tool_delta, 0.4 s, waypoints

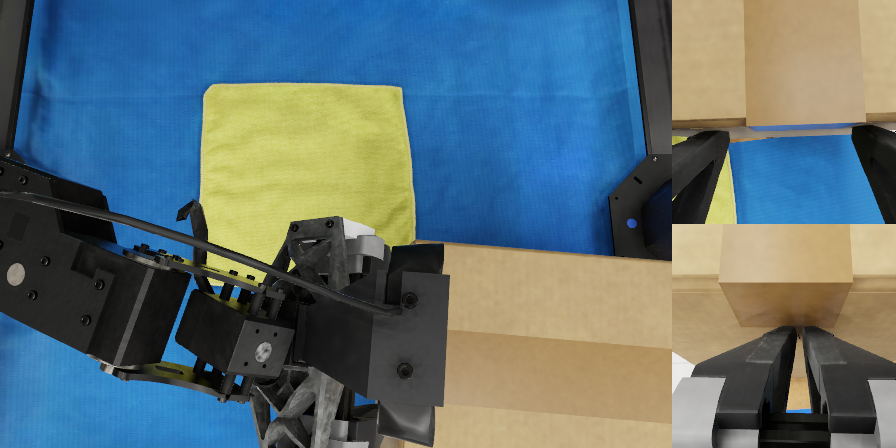R 355 454 -17, -78 62 11, 10 -4 99, 2. L 40 434 9, 63 77 -8, -10 -2 -99, 67. Camera 625, 0 97 23, 100 0 0

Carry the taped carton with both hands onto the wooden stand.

R499500501499500500499 L502499499500501500500
